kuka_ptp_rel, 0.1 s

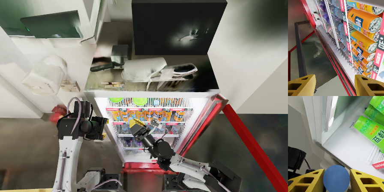R joints 57 65 21 64 14 53, 221 38 776, 70 63 34, 56 -19 -80, 29. L joints 0 64 81 -86 18 -77, 205 181 730, 35 -31 -89, 89 -20 41, 45. Camera -99 -22 1448, 57 1 -82, 1 -100 -1

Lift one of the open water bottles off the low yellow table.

R: PTP_REL {A1 -0.45, A2 -0.87, A3 0.27, A4 -2.19, A5 -1.48, A6 -0.75}
R: GRIP(0.0)
L: PTP_REL {A1 1.87, A2 -0.47, A3 -1.67, A4 0.73, A5 -0.48, A6 1.73}
L: GRIP(45.5)
